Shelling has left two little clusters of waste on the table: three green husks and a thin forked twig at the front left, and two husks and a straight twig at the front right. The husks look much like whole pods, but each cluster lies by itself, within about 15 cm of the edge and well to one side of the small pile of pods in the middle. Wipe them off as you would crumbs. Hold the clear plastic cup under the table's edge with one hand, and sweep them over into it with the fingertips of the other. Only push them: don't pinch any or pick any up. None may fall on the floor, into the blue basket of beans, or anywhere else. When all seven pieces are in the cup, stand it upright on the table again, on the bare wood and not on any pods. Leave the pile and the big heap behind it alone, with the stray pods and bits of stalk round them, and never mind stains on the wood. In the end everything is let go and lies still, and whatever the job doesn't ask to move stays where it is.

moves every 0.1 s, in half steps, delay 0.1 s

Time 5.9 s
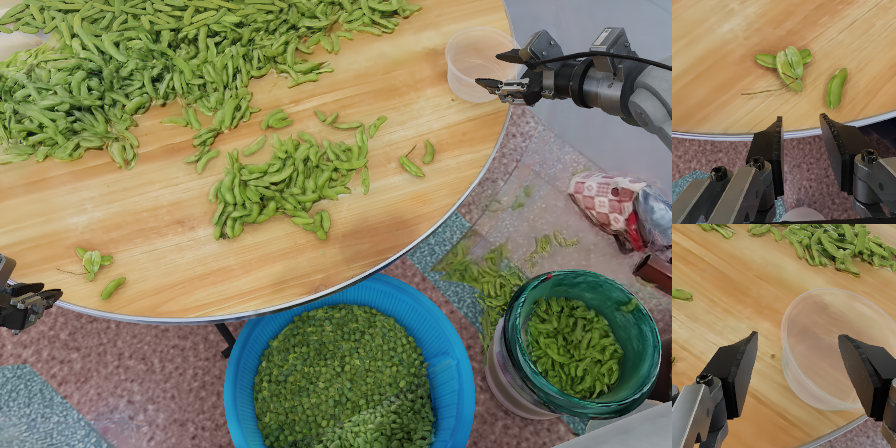C562 R560682421449558564561472574050e650645291 L404689326516587547596496474023e397602196

R493512508 L497508503494502500500
R493512508499498498500 L497506503494502500500e502462530
R493514508 L495506503496502501500e504458530
R494508507e499488510 L494504500
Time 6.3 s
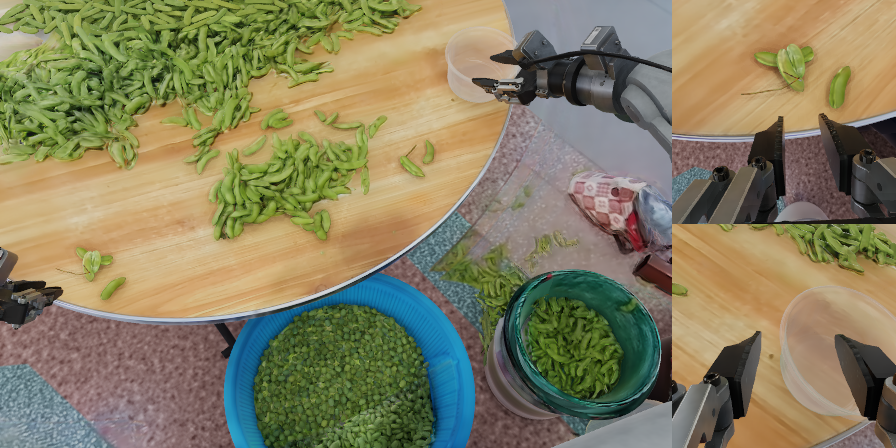C562 R559684423449559563560471575050e648645293 L404690327517588544596495472022e397597200

R498504501e503484505 L496502499
hold
hold
hold
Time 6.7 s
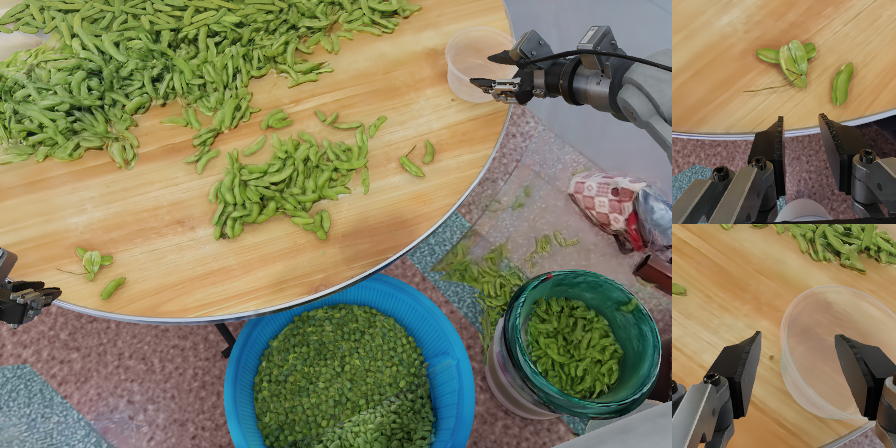C562 R558685423449559563559471575050e648645295 L403690327517588544596495472022e397595202

hold
R491510508501500498494
R482522518501500498494
R475532520500500500490
R477532520500500500493
R479532523498500499490
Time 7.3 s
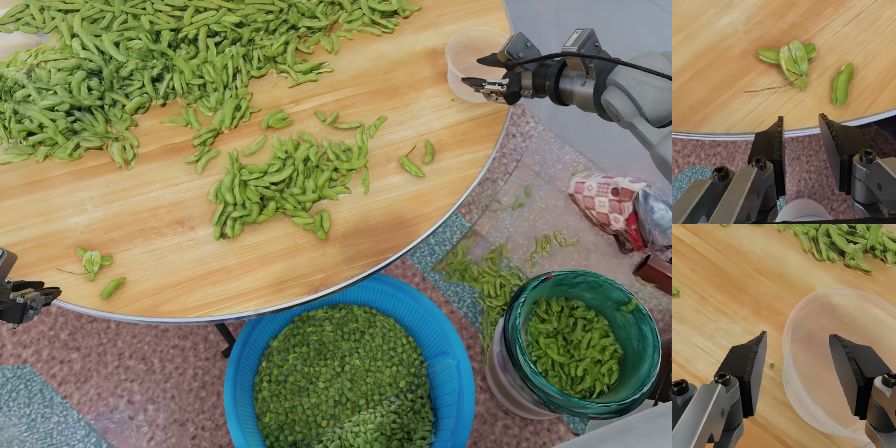C562 R555690426450559563559470575040e644647297 L403690327517588544596495473022e397595202

R479530523498500499493
R479528521500500500490e479506521
R480528519500500500493e482504520
R488518511500500500468
